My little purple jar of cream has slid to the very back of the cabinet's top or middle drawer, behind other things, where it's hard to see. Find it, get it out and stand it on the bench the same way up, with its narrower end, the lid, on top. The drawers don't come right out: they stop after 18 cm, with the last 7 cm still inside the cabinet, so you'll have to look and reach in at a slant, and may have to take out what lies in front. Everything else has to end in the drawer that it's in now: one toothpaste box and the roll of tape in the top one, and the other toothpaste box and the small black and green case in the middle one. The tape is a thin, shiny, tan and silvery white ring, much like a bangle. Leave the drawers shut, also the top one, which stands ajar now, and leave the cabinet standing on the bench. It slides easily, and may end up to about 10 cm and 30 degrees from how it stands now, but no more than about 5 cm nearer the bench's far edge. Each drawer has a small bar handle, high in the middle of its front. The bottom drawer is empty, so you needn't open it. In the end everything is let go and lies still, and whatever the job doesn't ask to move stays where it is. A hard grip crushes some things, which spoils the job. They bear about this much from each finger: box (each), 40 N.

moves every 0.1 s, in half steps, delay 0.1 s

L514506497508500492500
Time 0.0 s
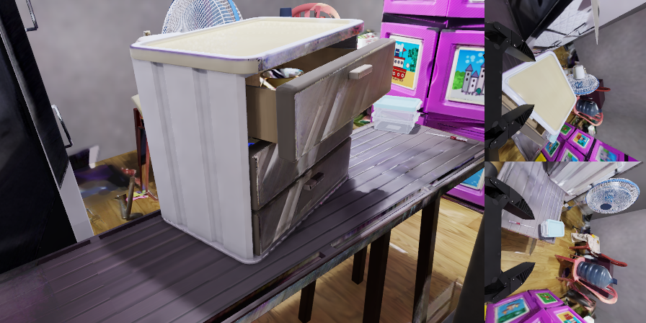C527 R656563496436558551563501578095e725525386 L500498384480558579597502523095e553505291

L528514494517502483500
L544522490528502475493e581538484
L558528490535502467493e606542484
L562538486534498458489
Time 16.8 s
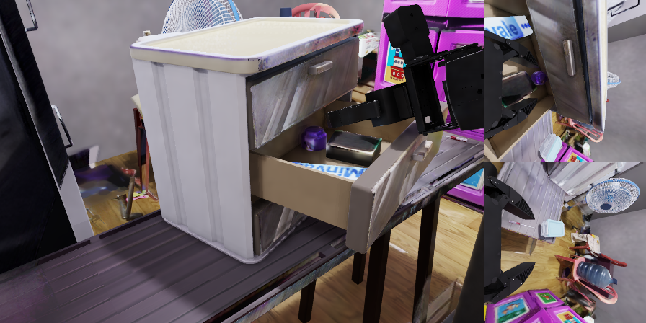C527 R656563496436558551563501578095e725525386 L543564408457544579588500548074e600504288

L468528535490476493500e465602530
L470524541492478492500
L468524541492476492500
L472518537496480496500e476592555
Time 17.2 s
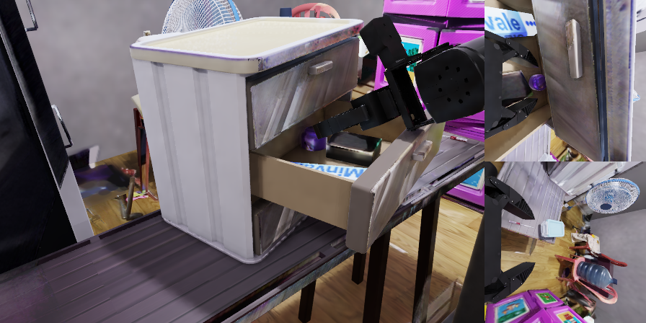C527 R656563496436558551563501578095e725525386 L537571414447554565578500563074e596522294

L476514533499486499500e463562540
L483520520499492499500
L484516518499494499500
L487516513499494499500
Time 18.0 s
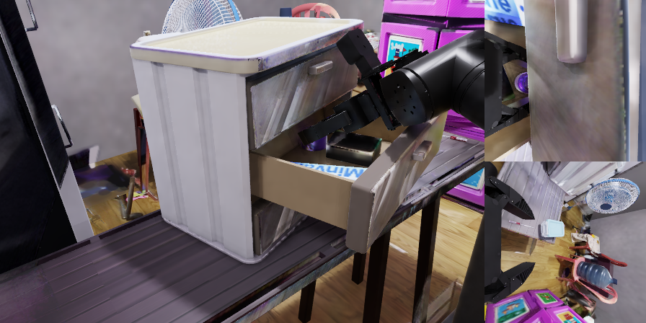C527 R656563496436558551563501578095e725525386 L530577421441556557569500572059e589539305

L500502500500500500486e492500500
L500502500500500500485
L501502499499500499485
hold
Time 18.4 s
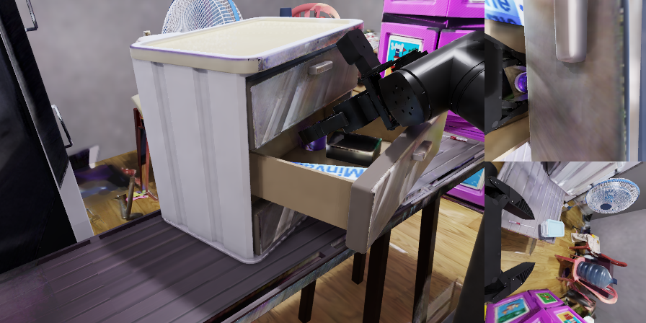C527 R656563496436558551563501578095e725525386 L530577422441556557569500572051e588539305

hold
hold
hold
L496488484501494501490
L490476470501490504490
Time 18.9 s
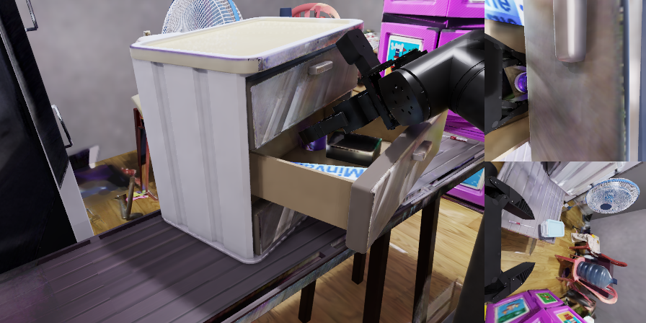C527 R656563496436558551563501578095e725525386 L530577421440557557569500572051e588538304

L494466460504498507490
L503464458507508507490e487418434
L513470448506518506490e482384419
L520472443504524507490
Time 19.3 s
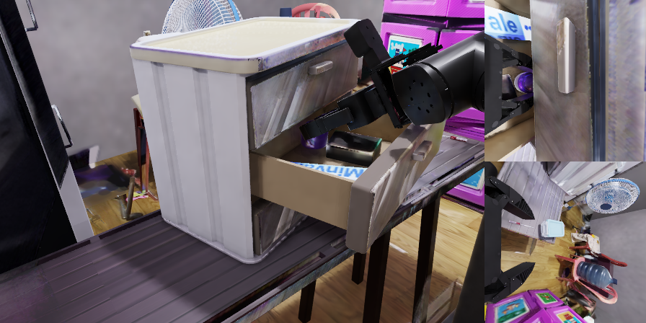C527 R656563496436558551563501578095e725525386 L530570414439551560570499571051e589526296

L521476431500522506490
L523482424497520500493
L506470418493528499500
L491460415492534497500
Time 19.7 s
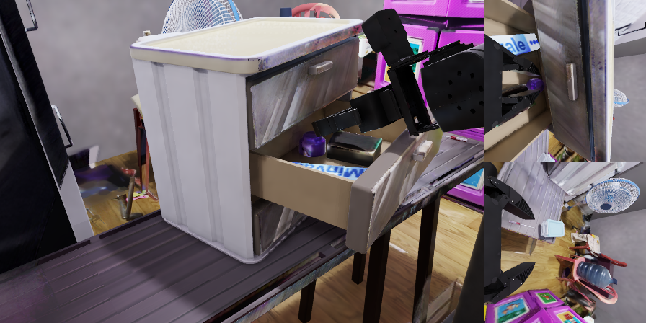C527 R656563496436558551563501578095e725525386 L534565402450549571581498558036e589500285

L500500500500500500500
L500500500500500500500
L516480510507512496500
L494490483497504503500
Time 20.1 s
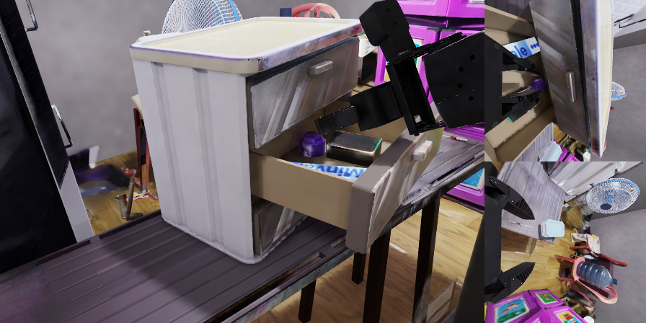C527 R656563496436558551563501578095e725525386 L534562397457550575586497551035e589488283

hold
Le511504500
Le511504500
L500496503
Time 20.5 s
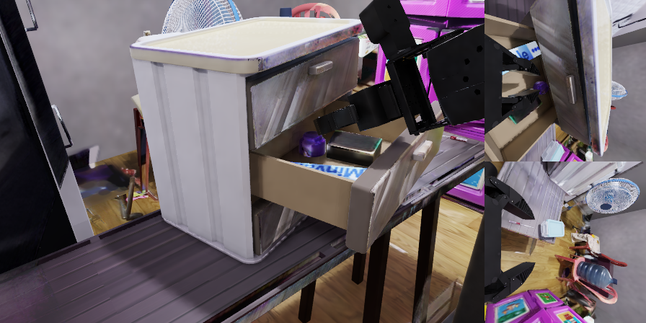C527 R656563496436558551563501578095e725525386 L534562395457551575586498551035e590485283

L500498503
hold
hold
hold
hold
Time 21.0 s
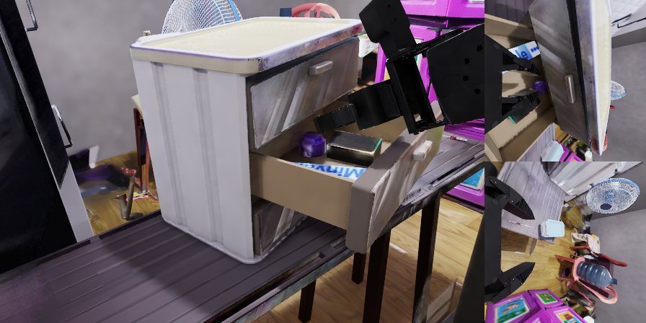C527 R656563496436558551563501578095e725525386 L534561396457550575586498550035e590485283

L500500500500500500539
L501500501500500500539
L507506516496490499531
L513512530493480499513
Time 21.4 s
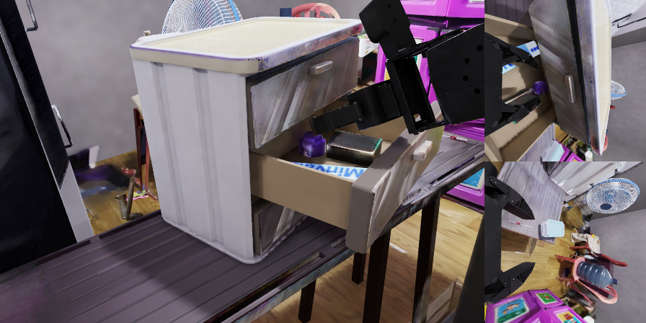C527 R656563496436558551563501578095e725525386 L533562396456551574585498552067e589487283

L517516554494474497500e456602507
L514524562494470494500e446648526
L501528564494476492500
L485530558497480492500
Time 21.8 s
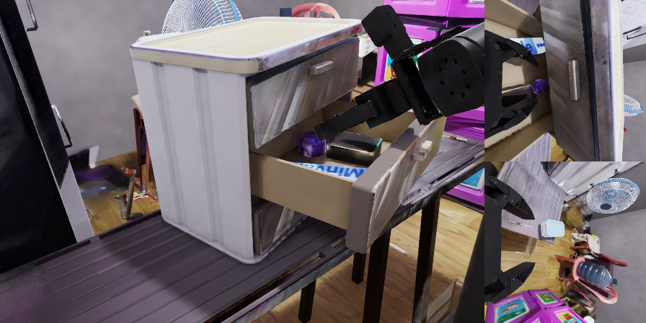C527 R656563496436558551563501578095e725525386 L535568403444558559573501568075e583507286

L472524545499486496500
L475524534500490497500
L477520523500494500500e473544530
L483520517499496499500e473530521
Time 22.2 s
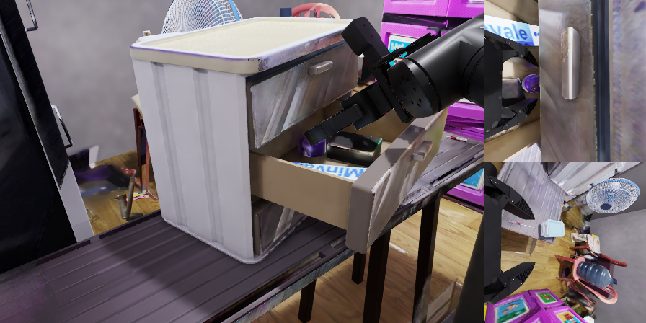C527 R656563496436558551563501578095e725525386 L531573411441561553566500575075e580528296

L486518514
L486518514500496500500
L492514508500496500460
L497506503499498499460
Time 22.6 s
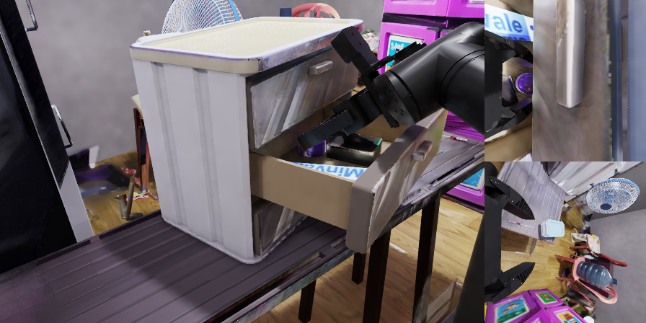C527 R656563496436558551563501578095e725525386 L528577414440561551565500576071e577532299

L499502499499500499465e486498500
L499500499500500500483e486494497
L499502499499500501483
L500504497499500501483
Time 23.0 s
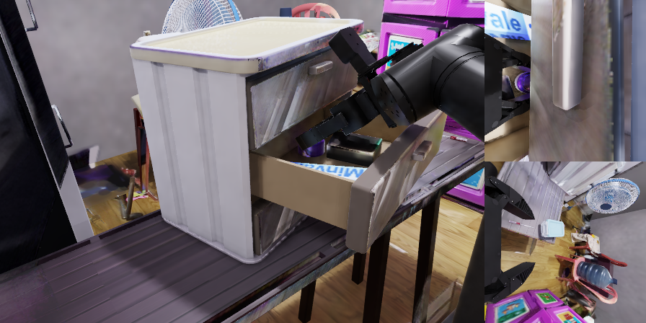C527 R656563496436558551563501578095e725525386 L527577414440562551564500576051e576533300

hold
hold
hold
hold
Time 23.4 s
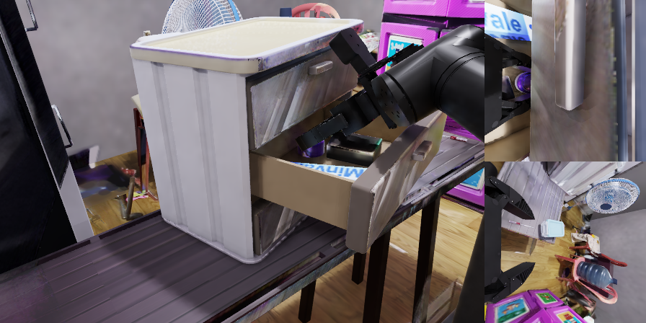C527 R656563496436558551563501578095e725525386 L527577414439561551564500577051e576532299

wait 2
L496492484500498500490
L487482470500496500490
L483472463
L483468463504502504490
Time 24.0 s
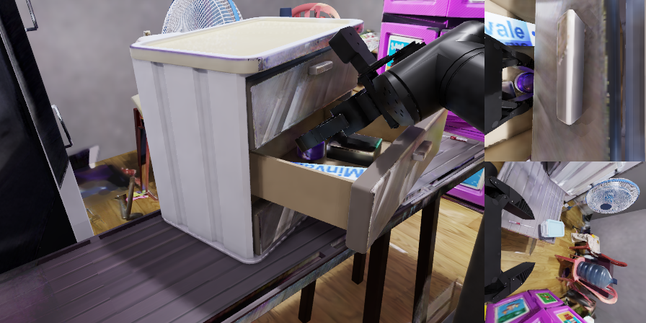C527 R656563496436558551563501578095e725525386 L526576410439562550563500577051e576528296

L496470462507518507490e500396443
L510476459506530508490e499364439
L523480455500540506490
L527482453496546501490
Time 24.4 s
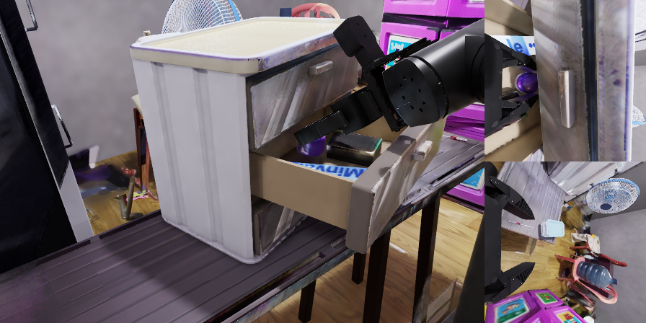C527 R656563496436558551563501578095e725525386 L527570404446556562575499566051e577508287

L524472450494548503490
L520464449494548503490
L510448450492540500490
L501434453489534500490
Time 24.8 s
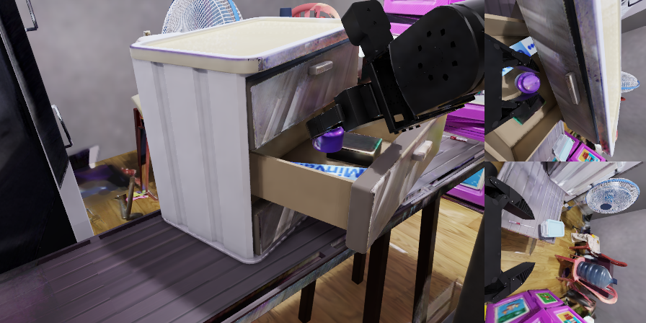C527 R656563496436558551563501578095e725525386 L533563396471558576593498537051e580481283

L500440469492526503490
L499456479494520503490e510432516
L499476490499510501490e499462510
L497492494
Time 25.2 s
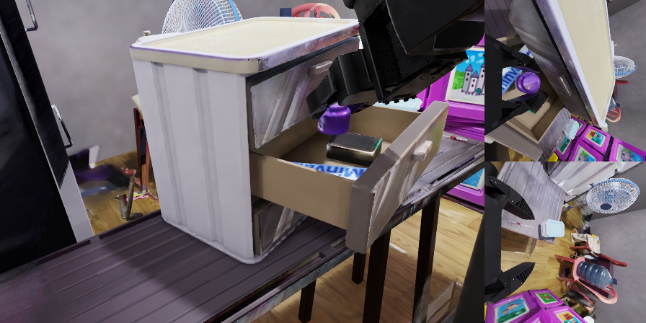C527 R656563496436558551563501578095e725525386 L534553390484561577598499521051e584466285

hold
hold
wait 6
L482500482500494500490
L466498463500486500490
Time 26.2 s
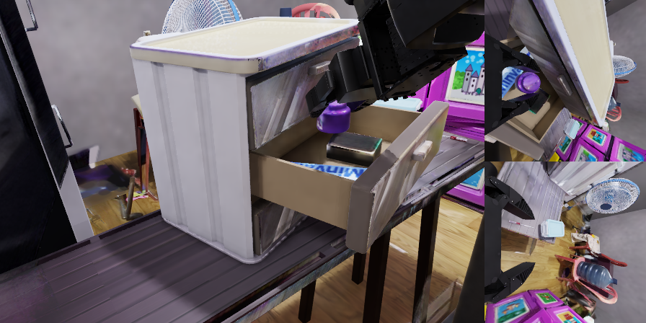C527 R656563496436558551563501578095e725525386 L533552389484561577598500521051e585464286

L441498435499474501490
L428498419500468500490
L416500405499464499490
L412498401499462499490e521488507
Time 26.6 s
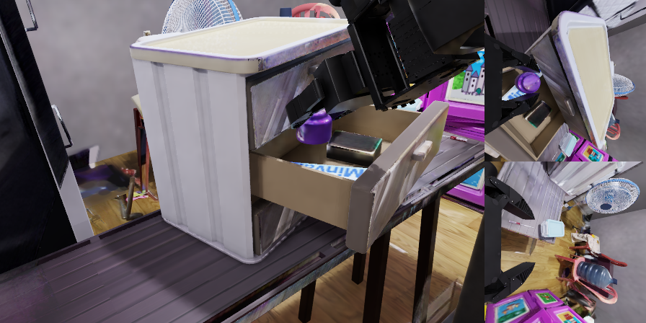C527 R656563496436558551563501578095e725525386 L521552376470561573592500538051e591462287

L409494401499462501490
L409496398499460501490
L407508404499460501490
L404522410499462501490
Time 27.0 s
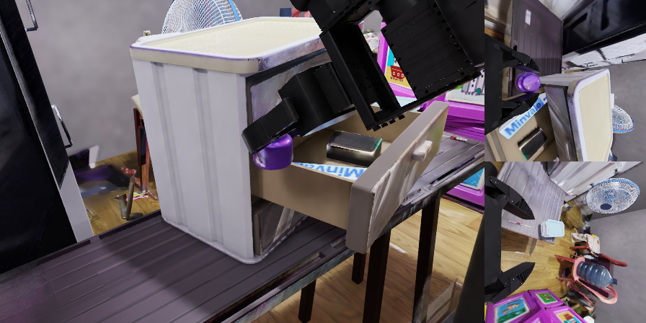C527 R656563496436558551563501578095e725525386 L503551357451562562578500562051e593462287

L415556444500472500490
L424586469500480500490
L443608503501490499490
L455614520
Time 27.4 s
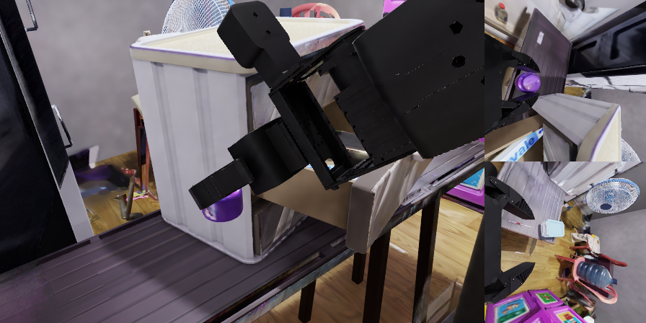C527 R656563496436558551563501578095e725525386 L486564346440562551566501576051e584474284

L465614533
L466614534e443608509
L466614534e449608517
L465612535
